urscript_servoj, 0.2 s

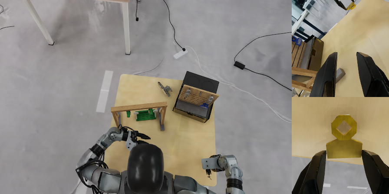R joints 29 -71 -23 -2 -11 -24 69, 117 -340 48, 2 11 -99, 99 11 3, 43. L joints -30 54 -28 -15 -14 -27 -57, 194 6 140, -8 -95 -31, -71 27 -65, 25. Camera 9 22 1073, 42 1 -91, 7 -100 2
servoj([0.5064, -1.2369, -0.4016, -0.0414, -0.1991, -0.4221, 1.2097]) # right
rq_move(120) # right
servoj([-0.5185, 0.9400, -0.4947, -0.2581, -0.2460, -0.4651, -1.0001]) # left
rq_move(177) # left

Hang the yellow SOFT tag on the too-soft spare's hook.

servoj([0.4995, -1.2216, -0.4036, -0.0782, -0.1605, -0.4016, 1.2128]) # right
rq_move(255) # right
servoj([-0.5380, 0.9483, -0.4845, -0.2646, -0.2085, -0.4841, -1.0049]) # left
rq_move(182) # left
